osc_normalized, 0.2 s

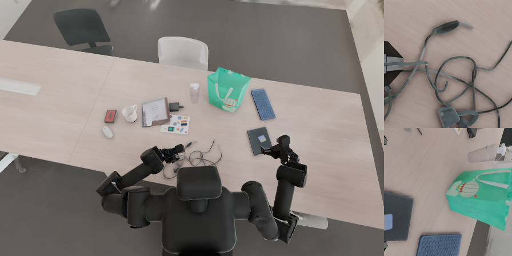R 361 -432 219, 75 31 -59, 38 -92 0, 107. L 330 115 65, 17 -41 -90, -96 -28 -6, 4. Camera -45 13 1342, 42 0 -91, -3 -100 -1

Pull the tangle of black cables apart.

[0.000, 0.000, 0.000, 0.000, 0.000, 0.000, -1.00, -0.005, 0.028, 0.204, -0.001, 0.013, -0.076, 1.00]
